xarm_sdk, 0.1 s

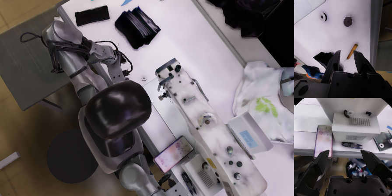R 76 -264 93, 67 6 -74, 8 -100 0, 81. L 137 257 65, 21 4 -98, -93 30 -19, 33. Camera 55 -92 1051, 10 16 -98, 85 -53 0
right.set_servo_cartesian([75.9, -264.4, 93.2, -179.9, -41.9, 4.8])
right.set_gripper_position(841)
left.set_servo_cartesian([136.8, 256.8, 64.9, -168.9, 6.0, -106.8])
left.set_gripper_position(346)

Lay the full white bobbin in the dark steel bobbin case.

right.set_servo_cartesian([75.7, -264.2, 93.2, -179.9, -41.9, 4.8])
right.set_gripper_position(850)
left.set_servo_cartesian([138.6, 259.1, 67.0, -168.7, 6.5, -106.7])
left.set_gripper_position(353)
